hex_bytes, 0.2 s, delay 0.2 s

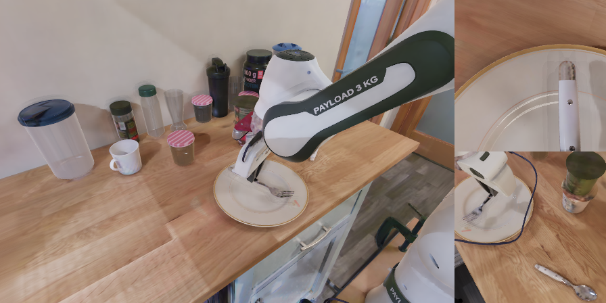R 64 455 494, -16 98 12, 57 0 82, 14. Camera 511, -1 60 80, 100 1 0

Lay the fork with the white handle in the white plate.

7EB807833800800800FFF
